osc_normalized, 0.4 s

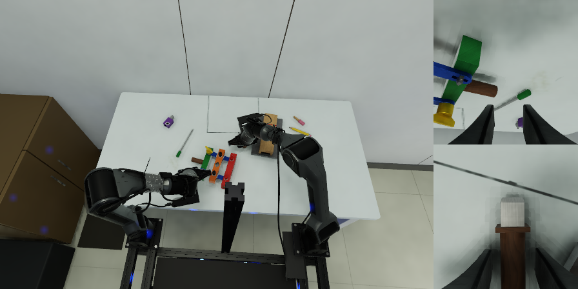R 403 -71 13, 24 8 -97, 32 -95 0, 38. L 208 154 101, 56 14 -82, -24 97 0, 25. Camera -179 21 1016, 49 3 -87, 4 -100 -1

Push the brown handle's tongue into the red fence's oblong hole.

[0.008, -0.006, -0.001, -0.006, -0.004, 0.002, 0.44, 0.000, 0.000, 0.000, 0.000, 0.000, 0.000, 0.49]
